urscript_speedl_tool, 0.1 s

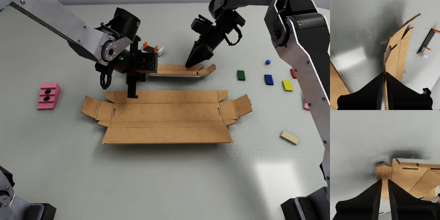R 77 455 556, -61 77 -18, -5 -27 -96, 9. L -56 435 486, 33 78 53, 4 -58 81, 3. Camera 471, 0 78 62, 100 0 0

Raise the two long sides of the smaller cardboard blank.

speedl(in_tool([0.000, 0.000, 0.000, 0.00, 0.00, 0.00]), a=5) # right
rq_move(227) # right
speedl(in_tool([0.001, 0.019, 0.001, 0.02, 0.01, -0.08]), a=5) # left
rq_move(255) # left
